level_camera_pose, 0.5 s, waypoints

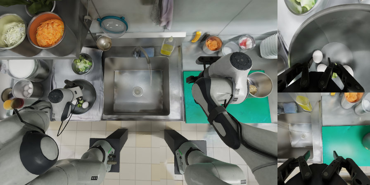R 304 777 154, -1 100 0, 100 1 -1, 88. L -521 969 102, -22 97 11, 90 25 -37, 60. Camera 1018, -5 99 12, 100 5 0
R576694289499600500600501499088 L370742276478597511590525463060

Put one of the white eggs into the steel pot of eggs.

L369745278477597511590526464041
